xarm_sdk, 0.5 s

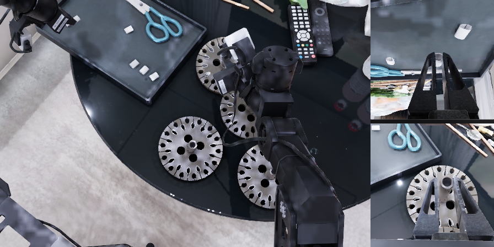R 523 135 121, 52 75 -41, 85 -49 17, 17. L 422 501 54, 45 -9 -89, 19 98 0, 8. Camera 142 -25 777, 29 21 -93, 58 -82 0
right.set_servo_cartesian([523.3, 134.6, 120.6, 157.2, -63.3, 80.7])
right.set_gripper_position(144)
left.set_servo_cartesian([422.3, 500.7, 53.7, 179.9, 27.3, 168.7])
left.set_gripper_position(68)

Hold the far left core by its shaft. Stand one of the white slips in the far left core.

right.set_servo_cartesian([522.2, 135.0, 118.9, 157.8, -63.0, 80.2])
right.set_gripper_position(51)
left.set_servo_cartesian([422.1, 501.7, 55.1, 159.0, 18.2, 118.0])
left.set_gripper_position(18)
